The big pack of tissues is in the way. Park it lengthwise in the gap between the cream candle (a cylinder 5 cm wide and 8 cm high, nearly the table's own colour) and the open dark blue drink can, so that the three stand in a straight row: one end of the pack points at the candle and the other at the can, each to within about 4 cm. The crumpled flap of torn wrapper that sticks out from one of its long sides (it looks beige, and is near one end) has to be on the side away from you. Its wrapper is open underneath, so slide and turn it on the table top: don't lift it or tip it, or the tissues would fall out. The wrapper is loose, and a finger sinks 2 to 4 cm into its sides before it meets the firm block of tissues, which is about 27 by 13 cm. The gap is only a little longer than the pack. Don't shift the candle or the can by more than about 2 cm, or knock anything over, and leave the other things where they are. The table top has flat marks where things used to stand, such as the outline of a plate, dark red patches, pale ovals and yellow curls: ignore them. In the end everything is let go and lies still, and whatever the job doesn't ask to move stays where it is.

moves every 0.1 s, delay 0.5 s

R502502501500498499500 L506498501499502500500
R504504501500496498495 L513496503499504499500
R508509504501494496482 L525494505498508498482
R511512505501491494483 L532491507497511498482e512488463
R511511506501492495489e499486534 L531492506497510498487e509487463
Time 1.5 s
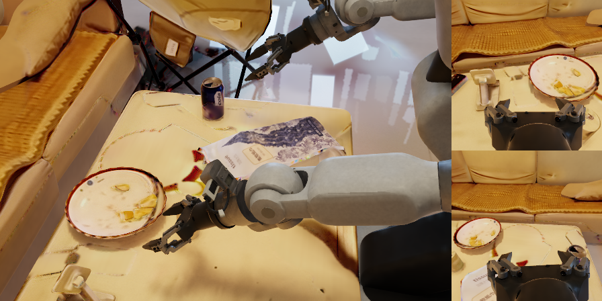C539 R512651512419559506507499600090e662596507 L463684414426561528535499594090e601609368

R510510507501492495482e498485536 L531492507497510498481
R511512504500491494484 L535492509498511498484
R511512505501490494488 L537492508497512498488
R512512506501490494481 L537493507497512498481
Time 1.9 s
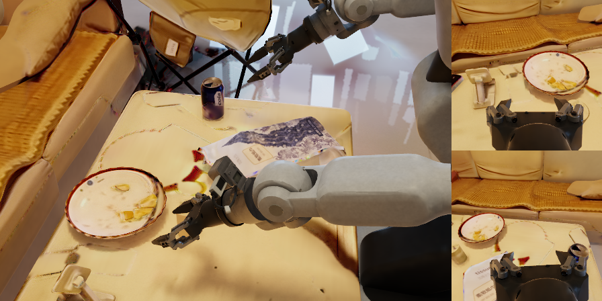C539 R514653512421562500499499600079e662594512 L469682415429563532542500591080e604607363

R512512506501490494483e491481535 L537493509497512498483
R512513506501491494488e489480535 L537494508497512498488
R512513505501490494481 L537495509497512497481
R512513504500490494484 L538496508497512497483
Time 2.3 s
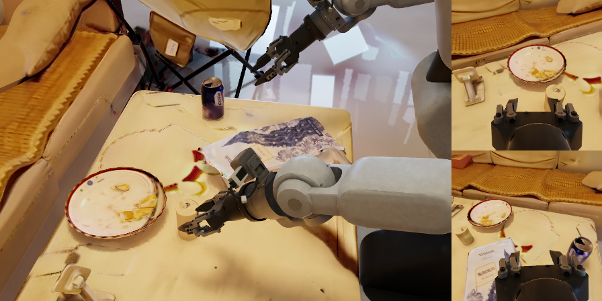C539 R518657513427568491486499599059e661588525 L482679418436566540555503584059e608602350

R511512506501490494488 L538495508497512498488
R511512506501490494481 L538497508497512498482
R512512506501490494484e483482526 L538498508497512497484
R512513507501490494489e482482525 L538498508497512497489
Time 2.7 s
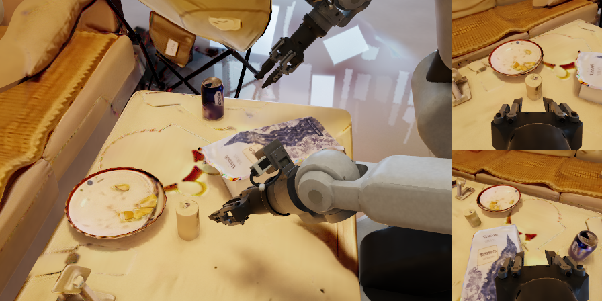C539 R523662515435574482472500596039e658582538 L497677421445570547568504573039e612596341

R512513506501489494488 L538498508497512498488
R512513506501490494490 L539500508497512498490e494485481
R511512507501490494500 L539500508497512497500e493485482
R511512506500490494500 L538501508497512497500
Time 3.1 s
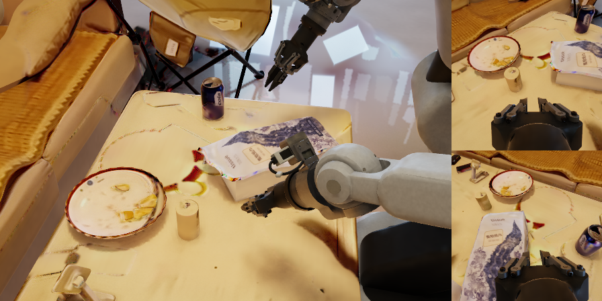C539 R528667516445579473459502591017e653576547 L512676423456573552579505561017e613590333

R511512507501490495500 L538501509497512497500
R512513507501490495500 L539502508497512497500
R512513506501490494500e482495509 L539502508497512498500
R511512507501491494500e481496508 L539504507497512497500
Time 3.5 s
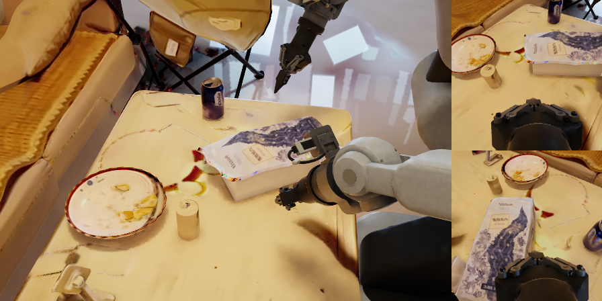C539 R533672518456583466446506584000e647571554 L527675426467577555588504547000e612585326

R511512506501490494500 L539504508497512497500
R511511506501491495500 L534504507498511498500
R507509505500493496500 L529504507498509498500
R507508503500494496500 L523504504498507498500
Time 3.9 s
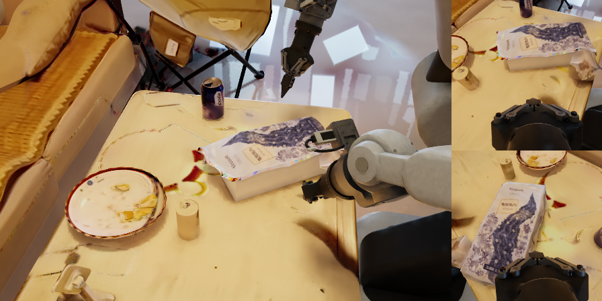C539 R538676519469586461434510575000e641570558 L541676429479580555595503532000e609581322

R505507503500495497500 L518502504499506499500
R504505501500496498500 L515502503499505499500
R503504501500497498500 L511501502499504499500
R502503500 L508501502499503499500
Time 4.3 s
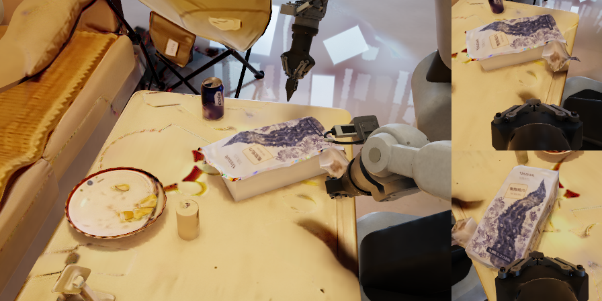C539 R543681522481589458426515566000e635569560 L556678431490583555599501516000e607579320

R501503501500498499500 L507501501
R502503500 L508501502500502500500e505501502
R501502500500498499500 L508501502499503500500
R503502500 L508501503
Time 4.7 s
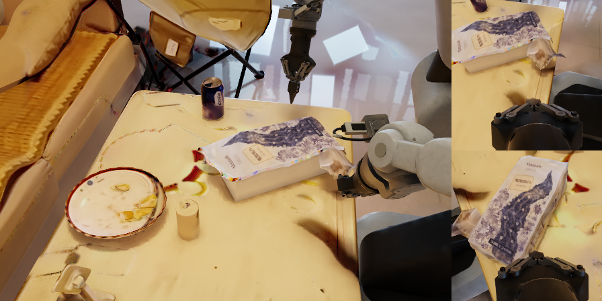C539 R545683522488589457423518561000e632570560 L563679433496584554600499509000e605579319

R501502500500498499500 L506500502500502499500
R501502500 L504500501
hold
hold
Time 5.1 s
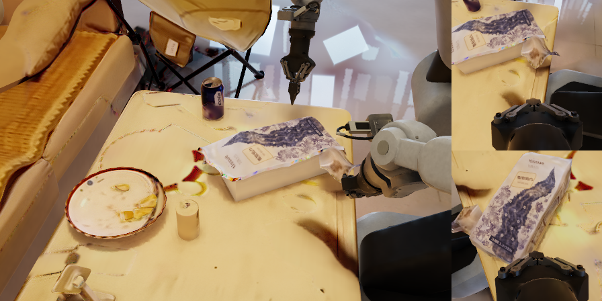C539 R546684523490590457421519559000e630571560 L566680433498585553600499505000e605579320

hold
R501507500
R501514501
R503526499
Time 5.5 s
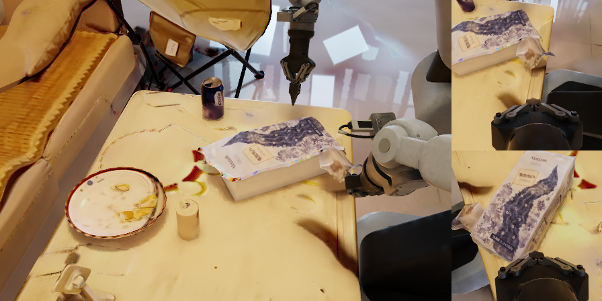C539 R546685523492590457420520557000e629571560 L568680434500585553600498503000e606580320

R504534498
R505527498
R507523492500499500500
R508523485
R510517481
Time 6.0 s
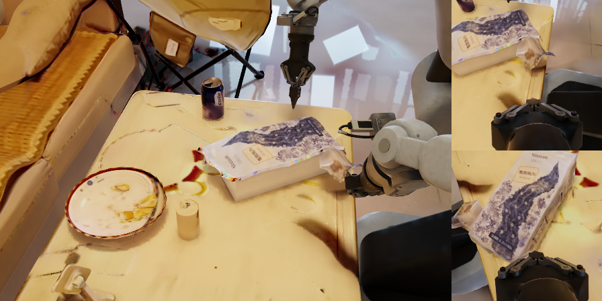C539 R547688523492590457420520557000e629573559 L568680434500585553600498503000e605580320

R509508486
R506502490
R507500488
R513500481500501501500
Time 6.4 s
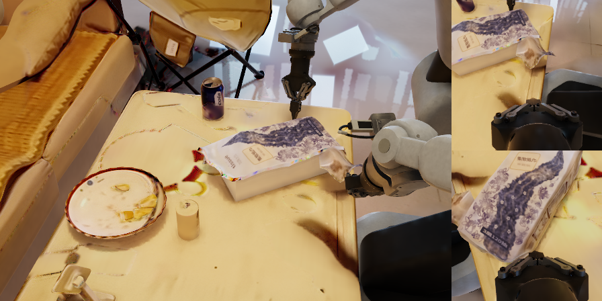C539 R548699520492590457420520556000e627578555 L568680433500585553600498503000e605580320

R517499474
R521499467500501502500
R519499464500502503500
R515498472
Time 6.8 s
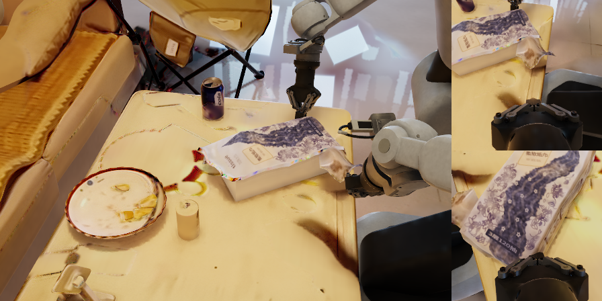C539 R552702515492590457419520556000e629580553 L568680433500585553600498503000e605580320

R513498471499501501500
R511498467500502502500
R511498469
R509498468499501502500
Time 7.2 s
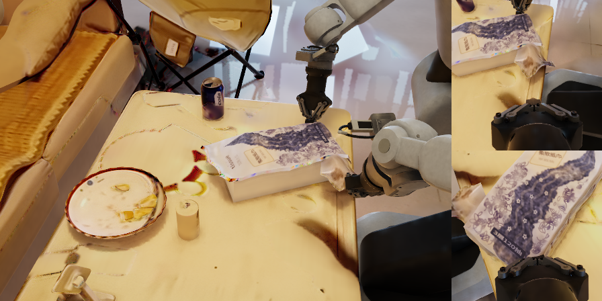C539 R557703505488590458420517558000e635580552 L568680433500585553600498503000e605580320

R507499468500503503500
R509498468
R507498469499501502500
R503499467500502503500
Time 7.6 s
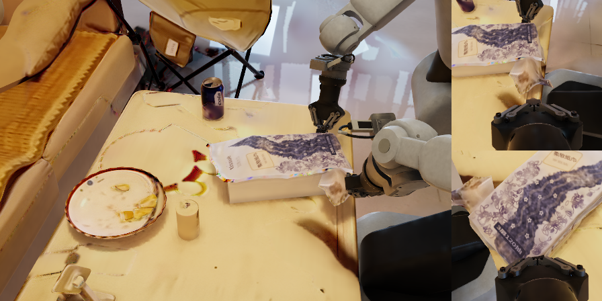C539 R562703494485590459421515560000e640581550 L568680433500585553600498503000e605580320

R505498467
R502498468499501501500
R499499468500502502500
R500497468
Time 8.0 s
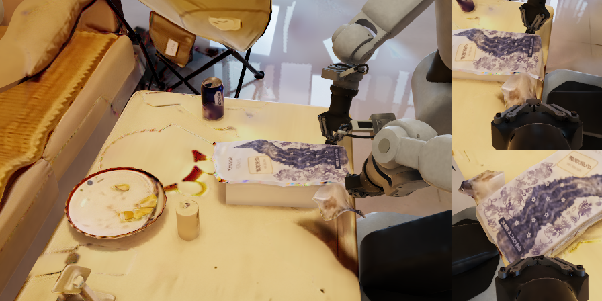C539 R564703484481590460423512562000e644583546 L568680433500585553600498503000e605580320

R500498473499501502500
R496499475501502502500
R498498475
R498498483499501501500
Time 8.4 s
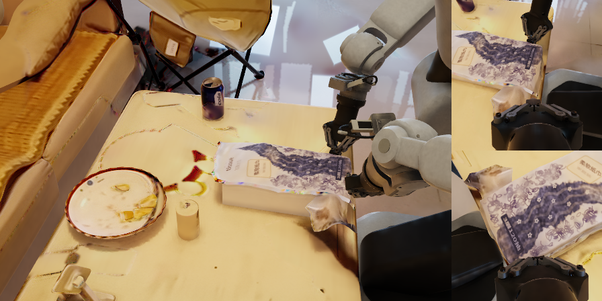C539 R565703473478589461424509565000e646586541 L568680433500585553600498503000e605580320

R501497498500499501500
R504494506500497501500
R503484517500493501500
R500476525500490502500
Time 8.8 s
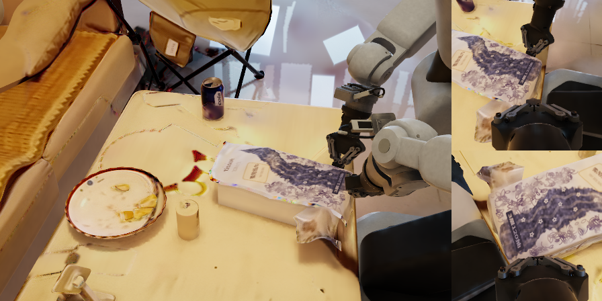C539 R564703462475589461425508566000e648590535 L568680433500585553600498503000e605580320

R482467527501488503500
R470463525501488502500
R461469518501491503500
R463478514501494502500
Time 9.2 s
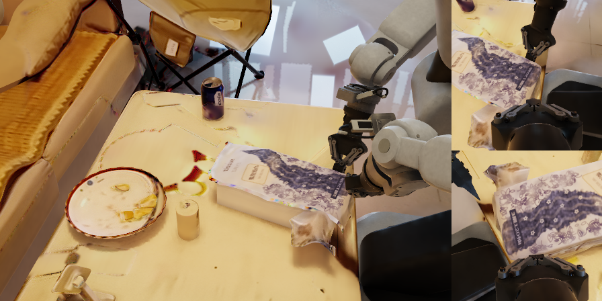C539 R565701462475588460424507564000e647589536 L568680433500585553600498503000e605580320

R467483510500495501500
R465487511501495501500
R464491510501496501500
R464491508501496501500
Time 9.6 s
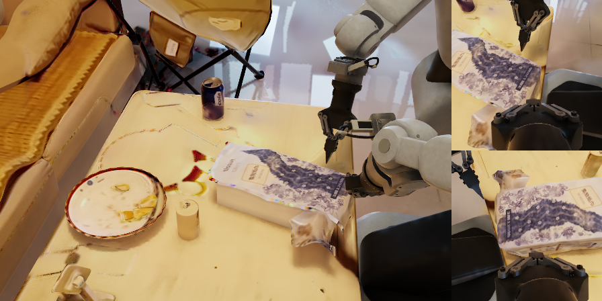C539 R559689471480588457414506551000e641583547 L568680433500585553600498503000e605580320

R464494507501496501500
R462495506500497501500
R462496506500497501500
R462498507501497501500
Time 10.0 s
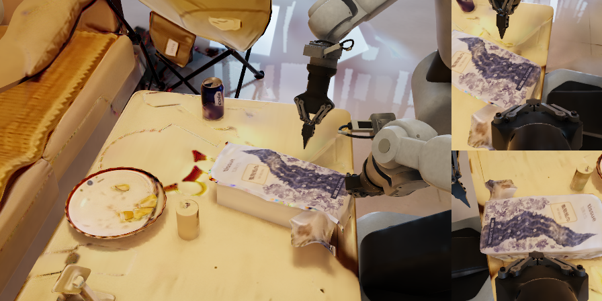C539 R545682475482588455411504544000e631583550 L568680433500585553600498503000e605580320

R462499506501497501500
R463499506
R463500506500498500500
R462502506500497500500
